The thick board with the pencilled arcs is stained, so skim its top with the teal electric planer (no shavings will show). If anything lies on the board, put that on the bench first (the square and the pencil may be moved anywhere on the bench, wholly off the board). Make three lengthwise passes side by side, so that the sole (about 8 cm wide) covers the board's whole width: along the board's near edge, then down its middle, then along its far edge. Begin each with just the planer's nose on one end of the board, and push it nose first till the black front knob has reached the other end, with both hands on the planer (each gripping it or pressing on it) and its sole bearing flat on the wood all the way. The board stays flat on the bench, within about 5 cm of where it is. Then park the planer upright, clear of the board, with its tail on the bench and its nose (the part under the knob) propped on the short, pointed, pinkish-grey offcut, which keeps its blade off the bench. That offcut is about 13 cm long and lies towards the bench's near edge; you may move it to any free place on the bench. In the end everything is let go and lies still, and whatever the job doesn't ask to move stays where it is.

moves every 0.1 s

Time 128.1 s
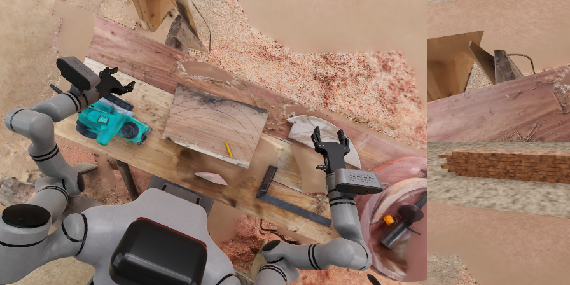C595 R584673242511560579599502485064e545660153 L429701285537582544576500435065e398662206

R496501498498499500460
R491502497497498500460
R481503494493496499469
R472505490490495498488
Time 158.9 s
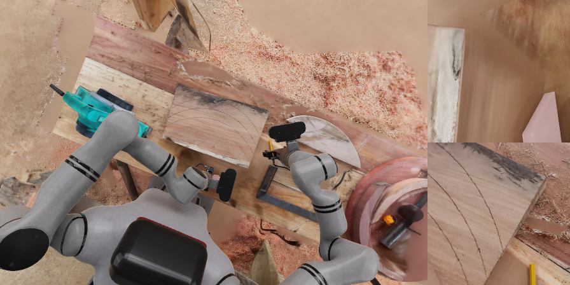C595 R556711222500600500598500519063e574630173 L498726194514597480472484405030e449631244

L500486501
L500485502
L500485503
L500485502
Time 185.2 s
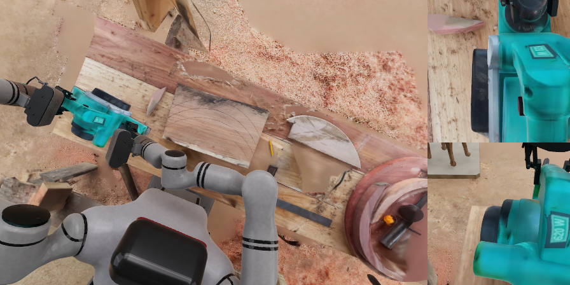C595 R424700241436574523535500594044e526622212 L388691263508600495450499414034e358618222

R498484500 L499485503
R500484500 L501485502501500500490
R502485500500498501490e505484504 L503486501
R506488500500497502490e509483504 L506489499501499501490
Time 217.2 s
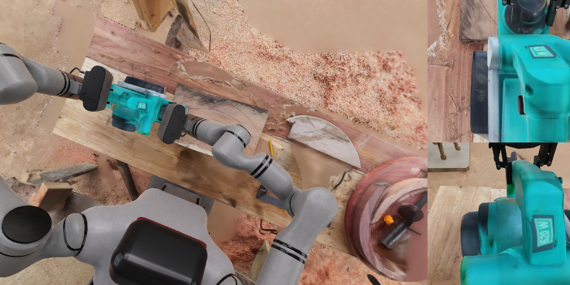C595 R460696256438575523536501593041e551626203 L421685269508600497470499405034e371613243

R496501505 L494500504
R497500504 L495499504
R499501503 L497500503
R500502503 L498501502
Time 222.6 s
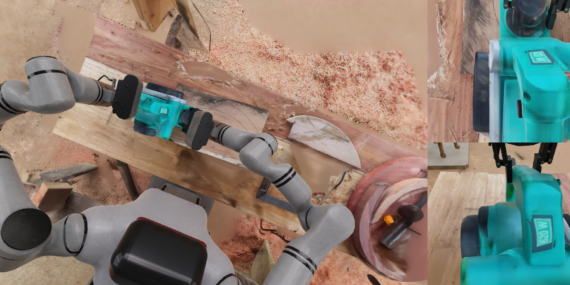C595 R476699252437574524536501593041e561630192 L438687264508600497471500404034e383618251

R510501497 L505503498
R510501497 L505503498
R510501498 L505503498
R509501498 L505503498
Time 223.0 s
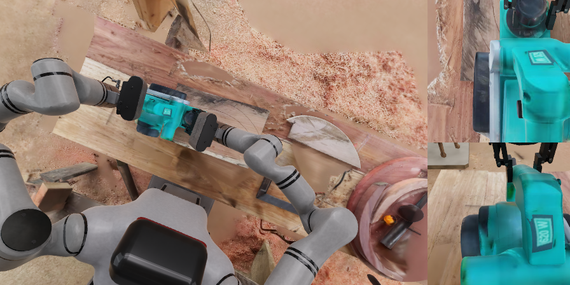C595 R479699251437574524536501593041e563630190 L441687264508600497471500404034e385618252

R509500498 L505503498
R510500498 L505503498
R510500498e503504493 L505503498
R509500498e503504493 L505503498
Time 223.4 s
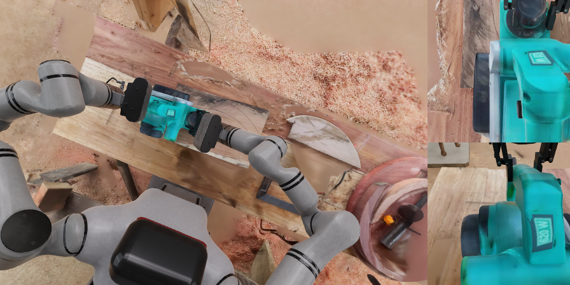C595 R482699250438575523536501593041e564630188 L444687263509600497470500404034e387618253

R508501498 L503503498
R508500498 L503503498500500501514
R509500498 L505503498
R510500498 L505503498500500501496
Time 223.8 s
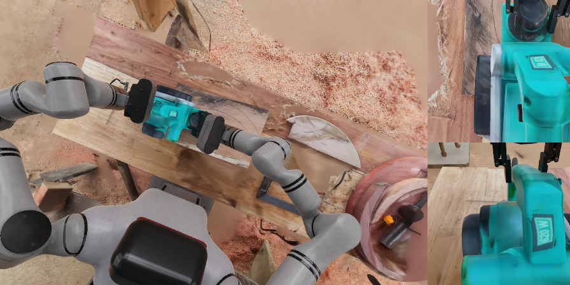C595 R484699249437574523536501593041e565631187 L447687262509600497471500404043e389618254

R511500498 L503504498500500501489
R512500499 L502505498500500502492
R512500499 L502505497
R513500499 L503505496
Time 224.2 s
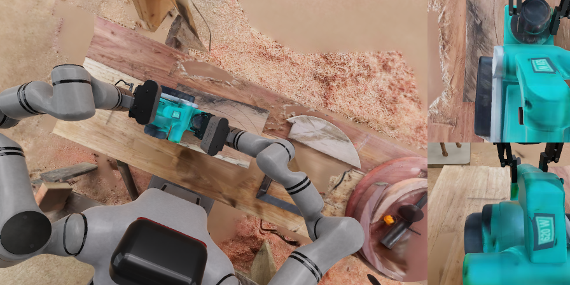C595 R486699248437574523536501593041e567630185 L450686261510600498471501404035e392619256

R514500499 L503505496
R515500499 L504505496
R515500499 L505505496
R516500499 L505505496
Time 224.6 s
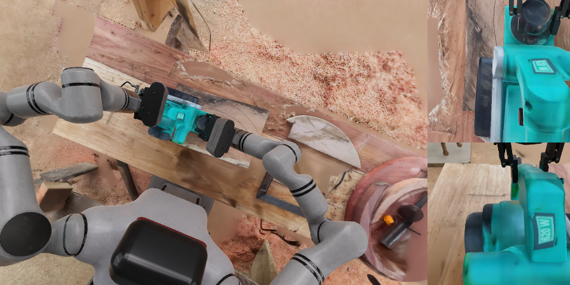C595 R490699246437574523536501593040e568630183 L453686260509600498471501404035e396619257

R516500499 L505505496
R516501499 L505505496
R516500499 L505505496
R516500499 L505505497
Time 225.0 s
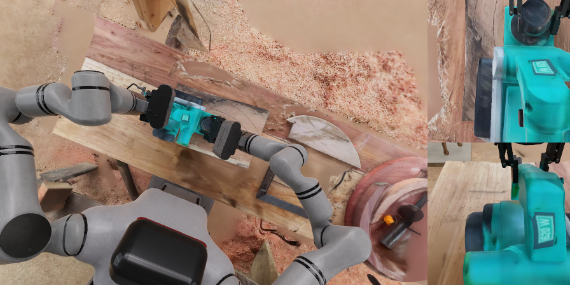C595 R494699245437574523535501594040e570630180 L457687259509600498471501404035e400619258

R516500499 L505505497
R516500499 L505505497
R516500499 L506505496
R516501499 L506505497
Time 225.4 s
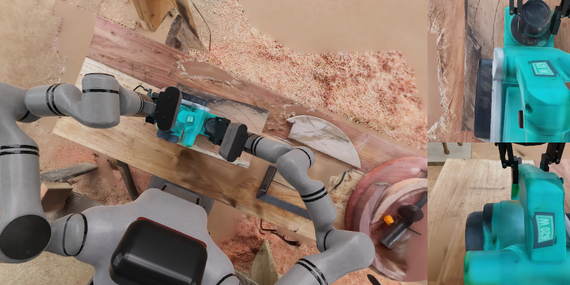C595 R498699244437574523535501594040e572629178 L461687258509600498471500404035e404620259

R516501499 L506505497
R517501499 L505505497
R517501499 L506504497
R517501499 L506505497
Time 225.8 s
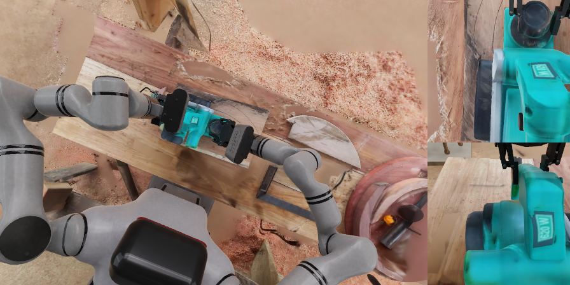C595 R502699243437574523535501594040e573629175 L465687256509600497471500404035e408620259

R517501499 L506505497
R519501498 L508505496
R521501498 L509505496
R521501498 L509505496
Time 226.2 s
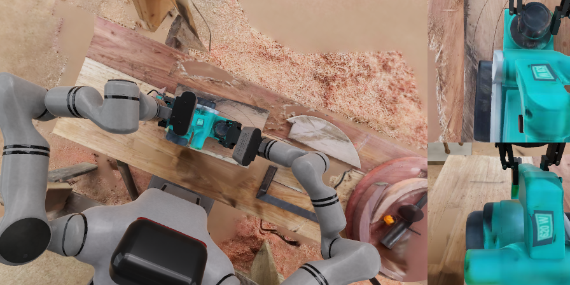C595 R507699241437574523535501594040e574629173 L470687255509600497471500404035e413620260

R521501498e502502490 L509505496
R521501498e502502490 L510505496
R520501498 L510505496
R521501497 L510505496
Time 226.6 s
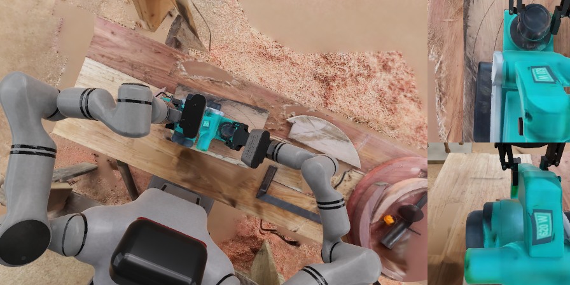C595 R512699240437574523535501594040e575629170 L475687253509600497471500404035e418620260

R522501497 L511505495
R522501497 L511505496
R520501498 L508505496
R520501498 L508505497e512506496
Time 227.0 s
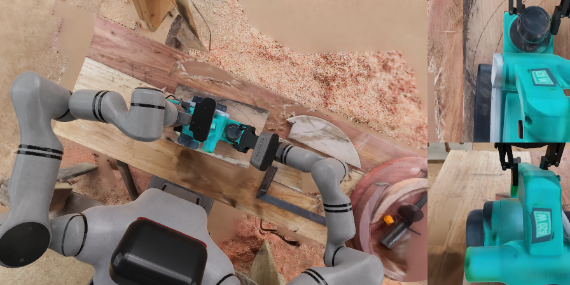C595 R517699238437574523535501594040e576628168 L481687251509600497471500404035e424620259

R521501498 L509505496e513506496
R522501497 L511505496
R522501497 L511505496
R522500498 L511505496
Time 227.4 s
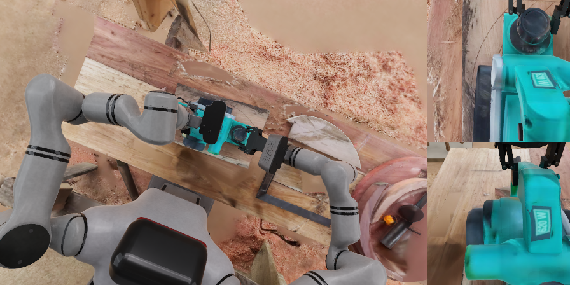C595 R523699236437574523535501594040e577628166 L486687250509600497471500404035e429620258

R521500498 L511505496
R521500497 L510505496
R516500499 L505505498
R516500499 L505505498
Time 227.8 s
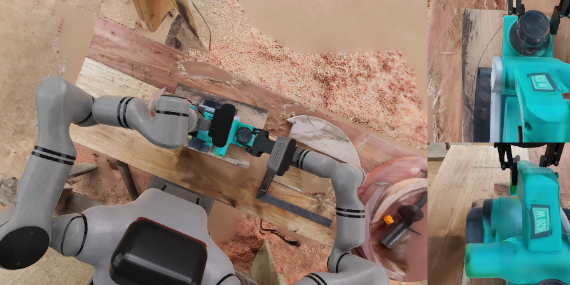C595 R528699235437574523535501594040e577627165 L491687248509600497471500404035e434619257

R518500499 L508505497
R522500497 L511505496
R522501497 L511505496
R522501497 L511505496
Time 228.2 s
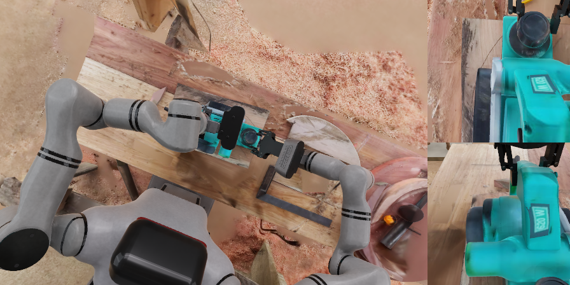C595 R533698233437574523535501594040e578626164 L496687247509600497471500404035e439618255

R521501497 L511505496
R521501497 L511505496
R517501498 L506505498
R517501499 L505505498
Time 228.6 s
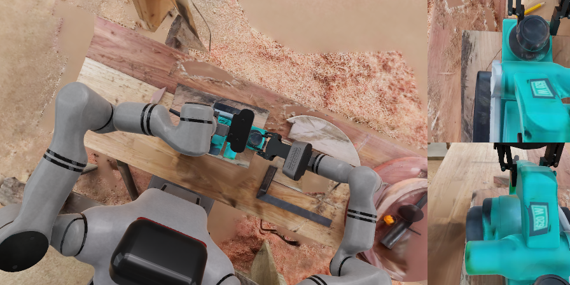C595 R538698232436574523535501594040e578626163 L501686245509600497471500404035e444617253

R517500499 L505505499
R518501498e500502497 L506505498
R517501498e500502497 L506505498
R514501499 L504505499
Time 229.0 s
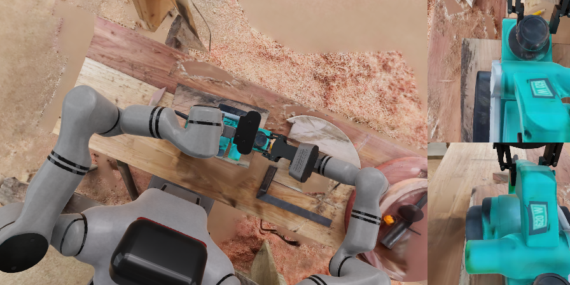C595 R542698231437574523535501594041e578626163 L505686244509600497471500404035e447616252

R513501499 L503505499
R513501499 L503505499
R513501499 L503505500
R513500499 L503505500
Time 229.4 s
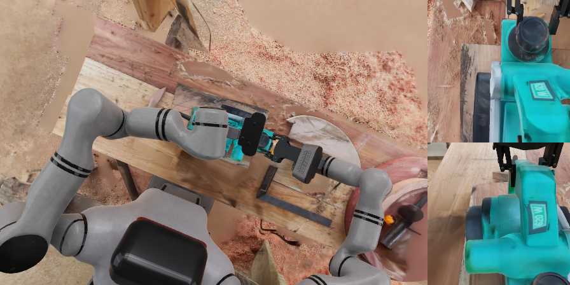C595 R544698230436574523535501594041e578626163 L508687243509600497471499404035e449616251

R513500499 L502505500
R512500499 L501505500
R511501500 L500505501
R510501500 L499505501
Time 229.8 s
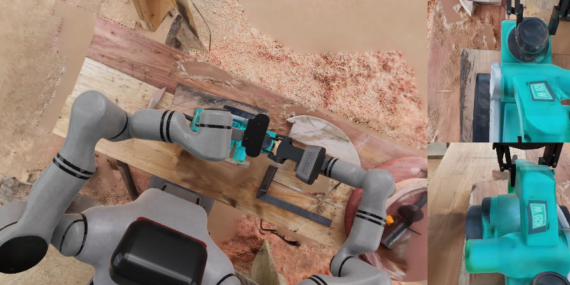C595 R546698229437574523535501594041e578626164 L509686242509600497471499404035e451615250

R510500500 L499505501
R511500500 L500505501
R512500500 L500505501
R511501500 L500505501
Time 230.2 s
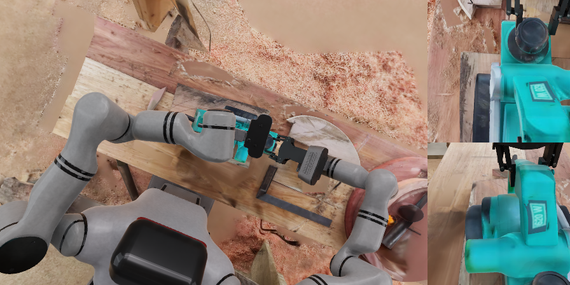C595 R547698229437574523535501594041e578625164 L511686242509600497471499404035e452615249

R511501500 L500505501
R511500499 L500505501
R511500499 L500505501
R510501500 L499505501
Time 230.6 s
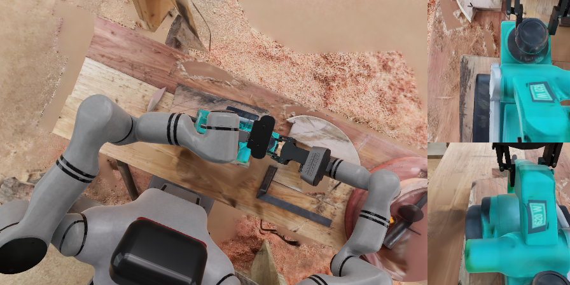C595 R549698228437574523535501594041e578625164 L513686241509600497471499404035e454614248

R508501500 L497505502
R507501501 L496505502
R507501501 L495505502
R507501501 L495505502
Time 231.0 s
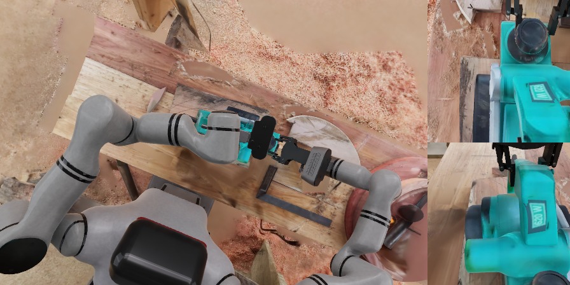C595 R549698228437574523535501594041e578625164 L513686241509600497471500404034e454614248

R506501501 L495505503
R506501501 L496505502
R506501501 L497503502
R506501501 L498502502
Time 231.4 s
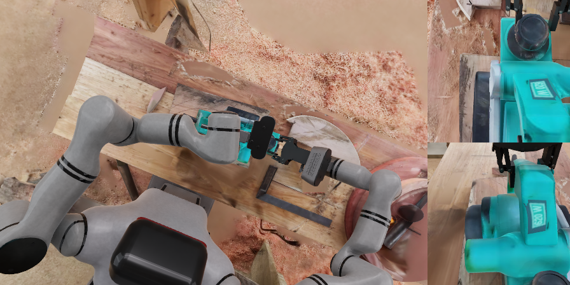C595 R549698228437574523535501594041e578625164 L512687241508600497471500404034e454615247

R506501501 L498501501
R506501501
R506501501
R506501501
R506501501
R508501500 L502500500
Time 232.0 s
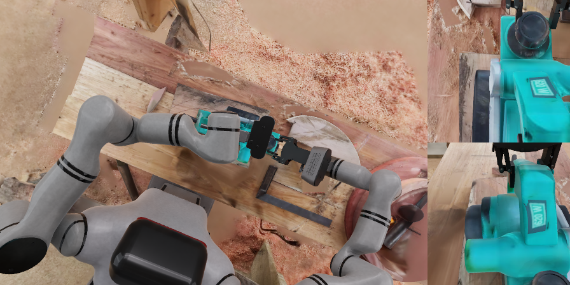C595 R549698228437574523535501594041e578625164 L512688241508600497471500404034e454615247

R509501500 L503500500
R509501500 L504500499
R510501499 L505500499
R511501499 L506499499
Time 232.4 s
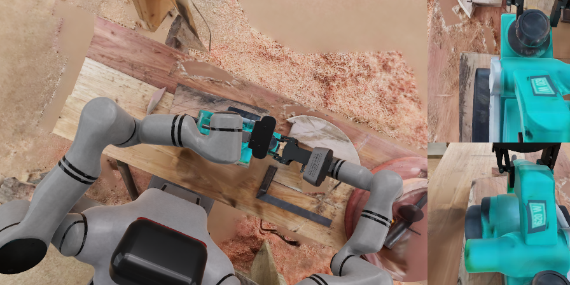C595 R551698228436574523535501594041e578625165 L512688241507600497471500404034e455614247

R511501499 L506499498
R509501499 L505499498
R509501499 L506499498
R510501499 L507499498
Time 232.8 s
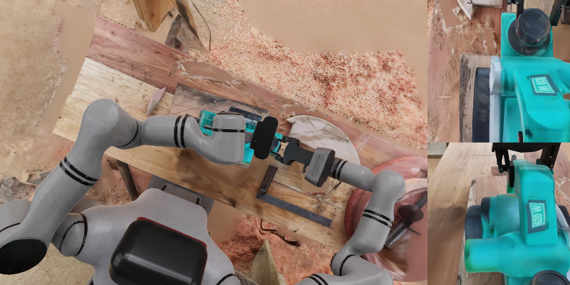C595 R552698228437574523535501594041e578625165 L513688241507600498471500404034e456614246

R510501499 L506499498
R508501499 L505499498
R507501499 L503499499
R506501500 L503499499
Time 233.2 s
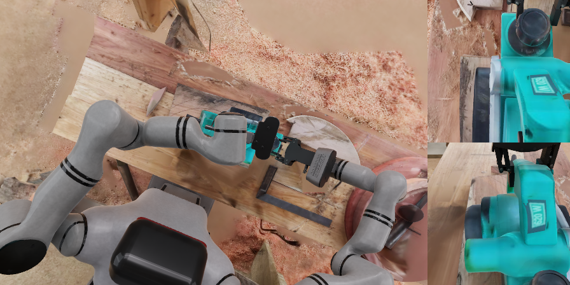C595 R552698228437574523535501594041e578625165 L514688241507600498471500404034e457614245

R506501500 L503499499
R506501499 L503499499
R506501499 L503499499
R506501500 L502500499
R506501500
R506501500
R506501500
R506501500
R506501500
R506501500
R506501500
